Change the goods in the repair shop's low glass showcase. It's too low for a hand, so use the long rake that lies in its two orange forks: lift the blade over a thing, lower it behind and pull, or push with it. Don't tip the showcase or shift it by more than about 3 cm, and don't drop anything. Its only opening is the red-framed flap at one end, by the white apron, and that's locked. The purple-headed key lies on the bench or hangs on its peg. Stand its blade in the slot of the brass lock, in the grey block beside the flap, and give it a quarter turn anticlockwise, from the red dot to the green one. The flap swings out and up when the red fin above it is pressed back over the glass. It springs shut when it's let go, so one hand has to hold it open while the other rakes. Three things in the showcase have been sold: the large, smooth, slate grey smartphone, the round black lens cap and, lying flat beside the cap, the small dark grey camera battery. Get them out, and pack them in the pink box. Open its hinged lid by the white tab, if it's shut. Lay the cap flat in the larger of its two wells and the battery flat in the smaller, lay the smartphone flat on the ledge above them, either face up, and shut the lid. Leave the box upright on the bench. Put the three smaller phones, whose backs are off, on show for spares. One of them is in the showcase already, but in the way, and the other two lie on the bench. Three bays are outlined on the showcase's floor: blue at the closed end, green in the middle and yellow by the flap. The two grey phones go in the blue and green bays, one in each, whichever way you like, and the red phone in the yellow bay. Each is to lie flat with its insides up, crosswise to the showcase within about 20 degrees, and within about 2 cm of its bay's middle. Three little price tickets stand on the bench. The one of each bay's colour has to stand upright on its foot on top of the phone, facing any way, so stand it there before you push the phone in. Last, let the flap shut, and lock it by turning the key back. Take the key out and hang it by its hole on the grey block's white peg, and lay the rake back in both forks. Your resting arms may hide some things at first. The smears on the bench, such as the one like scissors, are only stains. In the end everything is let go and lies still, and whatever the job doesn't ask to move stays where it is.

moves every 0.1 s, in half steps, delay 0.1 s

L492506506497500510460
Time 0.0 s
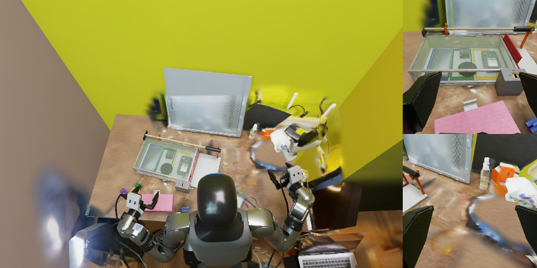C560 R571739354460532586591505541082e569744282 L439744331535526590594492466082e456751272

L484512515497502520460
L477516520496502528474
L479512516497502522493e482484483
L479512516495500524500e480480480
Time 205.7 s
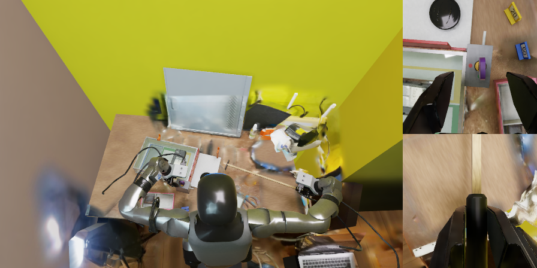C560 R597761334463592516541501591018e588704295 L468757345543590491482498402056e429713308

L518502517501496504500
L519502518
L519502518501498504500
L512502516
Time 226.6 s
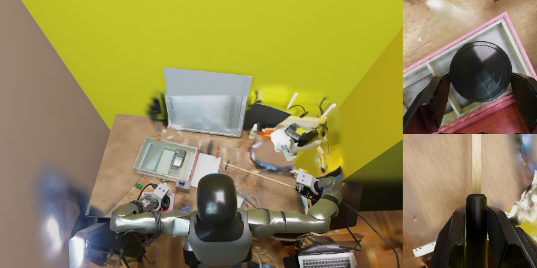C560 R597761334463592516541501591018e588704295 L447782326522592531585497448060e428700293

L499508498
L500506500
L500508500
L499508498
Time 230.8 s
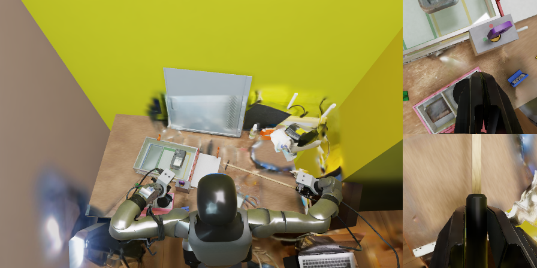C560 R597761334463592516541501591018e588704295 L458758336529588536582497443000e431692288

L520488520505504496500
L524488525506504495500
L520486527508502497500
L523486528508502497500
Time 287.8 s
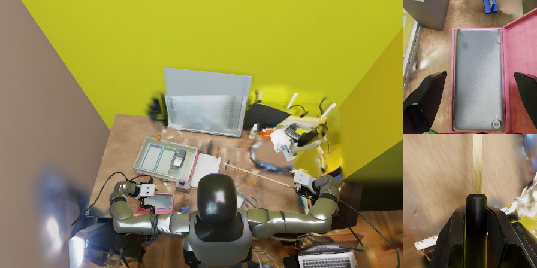C560 R597761334470595513541500591018e588701294 L439770327559580494494497400072e427710295

hold
L501476502500500500460
L501452502500500500460
L502434499500502500460
L505434496500502497461
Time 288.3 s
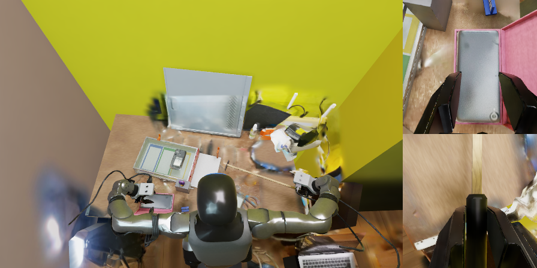C560 R597761334470595513541500591018e588701294 L438765327558581494494497400033e427705295

L501456484502502499474
L498482474500502500492
L493496468
L492498466500502503500
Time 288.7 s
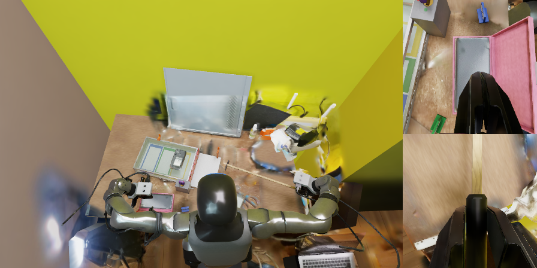C560 R597761334470595513541500591018e588701294 L437757325557582494493498400000e429697296

L488498464500502503500
L487500462499504506500
L488502464
L486502461498504507500
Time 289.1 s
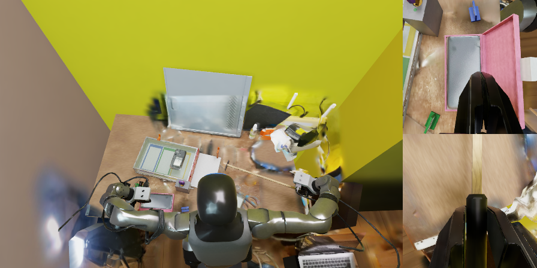C560 R597761334470595513541500591018e588701294 L436756320556583494491499400000e431693296

L486504461496502505500
L483502458496504508500
L482504456495502506500
L482502456496504508500
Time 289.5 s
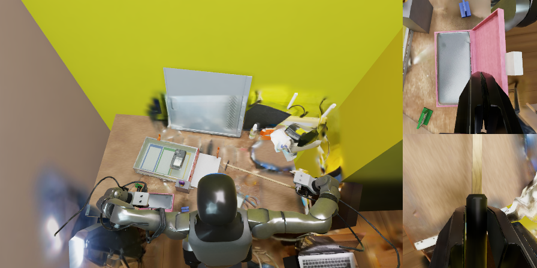C560 R597761334470595513541500591018e588701294 L434756315553584494489500401000e432691296

L482502456498502507500
L482502456496504508500
L483504455495502506500
L482502453493502508500
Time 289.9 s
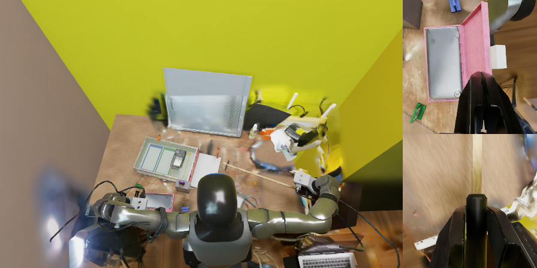C560 R597761334470595513541500591018e588701294 L432756310550586494487501401000e433690295

L483502450493502508500e500496480
L481502449493504508500e500498477
L483504448492502506500
L483506440488502507500
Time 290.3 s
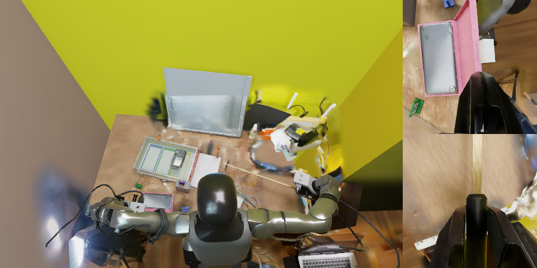C560 R597761334470595513541500591018e588701294 L430756306547588495485503401000e433689292

L483504448490502507500
L487512460492500506500
L491520472492500503500
L494526479491498502500
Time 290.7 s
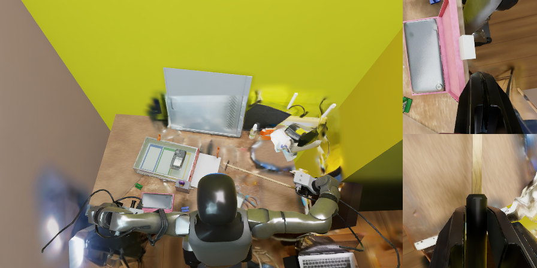C560 R597761334470595513541500591018e588701294 L428757301545589494484501401000e433689291

L495524484491498502500
L494522485492498503500
L494520485494500502500
L496520485
